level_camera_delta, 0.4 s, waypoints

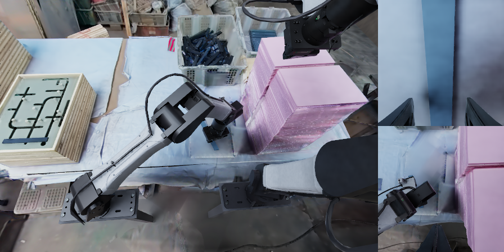R 250 269 368, -3 90 44, 100 0 7, 0. L 139 742 369, -3 100 4, 93 1 38, 47. Camera 768, 3 86 51, 100 -4 0

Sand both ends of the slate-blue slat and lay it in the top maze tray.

R500500500 L495518497499500501501
